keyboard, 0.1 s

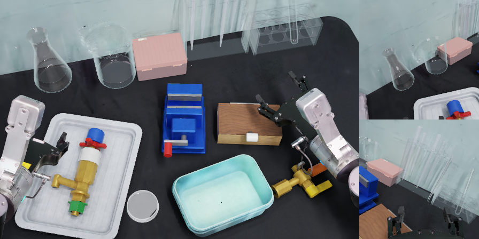R 193 734 526, -46 12 88, 81 -34 48, 69. L -251 747 432, 10 49 86, 94 23 -24, 55. Camera 852, 0 85 53, 100 0 0

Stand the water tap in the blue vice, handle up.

L> d4 f2 s2 k4 l1 x1
